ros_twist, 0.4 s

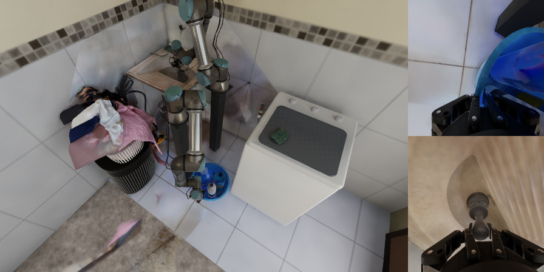R 462 -203 3, 37 -29 -88, 34 93 -16, 41. L -323 319 -803, 9 -33 -94, 29 -90 34, 9. Camera -784 774 1001, 42 -44 -79, -72 -69 0

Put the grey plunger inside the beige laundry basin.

right_twist: {linear: {x: -0.009, y: -0.007, z: -0.093}, angular: {x: 0.00, y: 0.00, z: 0.00}}
right_gripper: {position: 0.001}
left_twist: {linear: {x: 0.000, y: 0.000, z: 0.000}, angular: {x: 0.00, y: 0.00, z: 0.00}}
left_gripper: {position: 0.000}
